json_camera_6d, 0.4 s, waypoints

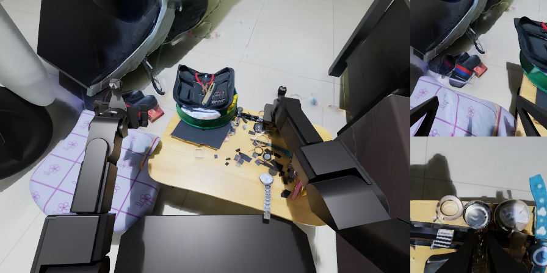R 274 -66 749, 8 17 98, 98 19 -11, 16. L -251 -93 593, -10 -45 89, 99 6 14, 99. Base. Camera 626, 0 -51 -86
{"right": {"position": [0.274, -0.066, 0.749], "rotation": [0.204, -0.967, 0.153, 0.976, 0.188, -0.113], "gripper": 0.016}, "left": {"position": [-0.251, -0.093, 0.593], "rotation": [0.119, -0.893, -0.434, 0.988, 0.063, 0.142], "gripper": 0.099}, "base": [0.000, 0.000, 0.000]}

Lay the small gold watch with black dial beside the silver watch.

{"right": {"position": [0.266, -0.064, 0.735], "rotation": [0.220, -0.955, 0.198, 0.974, 0.203, -0.103], "gripper": 0.000}, "left": {"position": [-0.251, -0.094, 0.593], "rotation": [0.120, -0.893, -0.435, 0.988, 0.063, 0.142], "gripper": 0.099}, "base": [0.000, 0.000, 0.000]}
